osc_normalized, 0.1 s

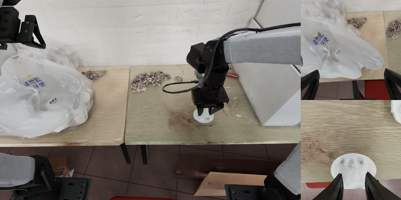R 258 -158 62, -7 -4 -100, 7 -100 3, 34. L 274 347 311, 46 0 -89, 2 -100 1, 98. Camera -86 5 552, 62 4 -78, 4 -100 -2

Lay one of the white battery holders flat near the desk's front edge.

[0.000, 0.003, -0.066, -0.001, -0.005, -0.002, 0.51, 0.000, 0.000, 0.000, 0.000, 0.000, 0.000, -1.00]
